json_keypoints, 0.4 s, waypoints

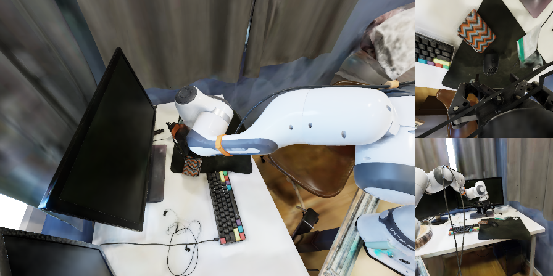R 723 200 114, 8 -26 -96, 98 -17 13, 83. Camera 378 518 746, 43 -43 -79, -71 -71 0
{"arm": {"points": [713.7, 230.7, 229.4, 673.0, 208.4, 107.3, 773.7, 191.2, 120.3]}}

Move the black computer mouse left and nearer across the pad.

{"arm": {"points": [714.7, 231.3, 231.4, 673.8, 208.7, 109.4, 774.9, 191.1, 122.6]}}
